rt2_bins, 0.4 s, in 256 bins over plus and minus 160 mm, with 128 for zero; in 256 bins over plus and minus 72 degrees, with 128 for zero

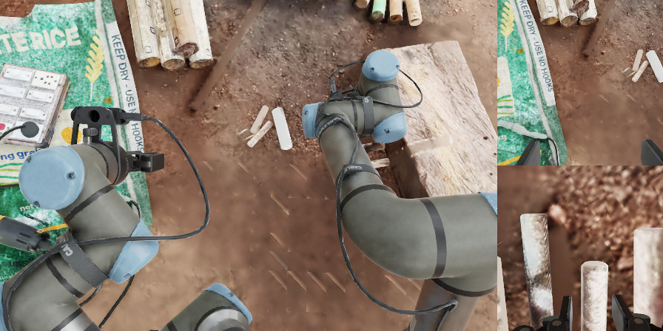R 632 -255 49, 0 0 -100, 97 23 0, 39. L 374 250 423, 46 -3 -88, -2 -100 3, 87. Camera 72 -4 1212, 35 4 -94, 5 -100 -2

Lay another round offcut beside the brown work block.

0 117 214 152 128 128 151 142 128 128 128 128 128 128 1
